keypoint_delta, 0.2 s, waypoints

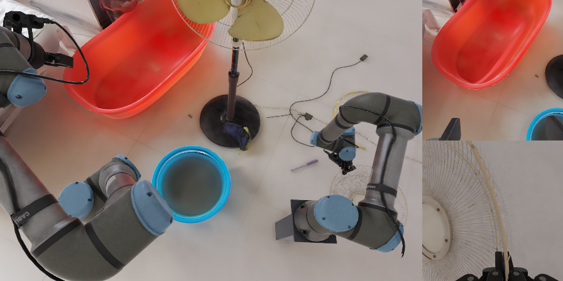R 798 1497 469, 23 85 -47, -38 53 76, 3. L -464 660 551, 2 87 50, 100 1 -6, 88. Camera 1544, 1 91 41, 100 -1 0

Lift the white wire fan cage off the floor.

R498492506496502503500497497 L500500500
